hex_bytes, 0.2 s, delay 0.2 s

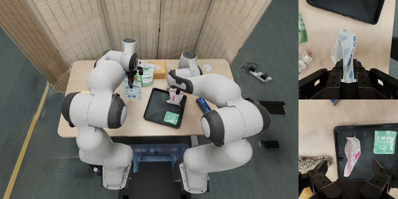R 218 994 615, 0 100 0, -32 0 -95, 85. L -105 968 622, -3 98 -22, -3 -22 -97, 17. Camera 1190, 1 88 47, 100 -1 0

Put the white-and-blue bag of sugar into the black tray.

8E67D079F80080080000E8F48428188037FE80BFFC
